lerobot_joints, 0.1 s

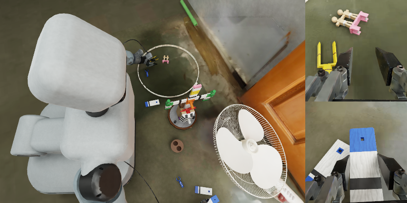R joints 154 -39 118 54 73 12 -12, 514 -374 55, 62 30 -72, 43 -90 0, 40. L joints 100 -41 -21 -57 -68 -23 9, 209 671 58, 73 28 -63, 33 -94 -4, 33. Camera 159 -190 1290, 1 38 -93, 100 -3 0
{"right_j1.pos": 154.1, "right_j2.pos": -39.0, "right_j3.pos": 117.9, "right_j4.pos": 54.3, "right_j5.pos": 72.6, "right_j6.pos": 11.6, "right_j7.pos": -12.4, "right_grip.pos": 39, "left_j1.pos": 99.6, "left_j2.pos": -40.6, "left_j3.pos": -20.6, "left_j4.pos": -56.9, "left_j5.pos": -67.6, "left_j6.pos": -23.1, "left_j7.pos": 9.2, "left_grip.pos": 32}

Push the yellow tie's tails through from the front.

{"right_j1.pos": 154.1, "right_j2.pos": -39.0, "right_j3.pos": 117.9, "right_j4.pos": 54.3, "right_j5.pos": 72.6, "right_j6.pos": 11.6, "right_j7.pos": -12.4, "right_grip.pos": 0, "left_j1.pos": 102.3, "left_j2.pos": -41.1, "left_j3.pos": -22.2, "left_j4.pos": -56.0, "left_j5.pos": -72.6, "left_j6.pos": -23.4, "left_j7.pos": 10.4, "left_grip.pos": 33}
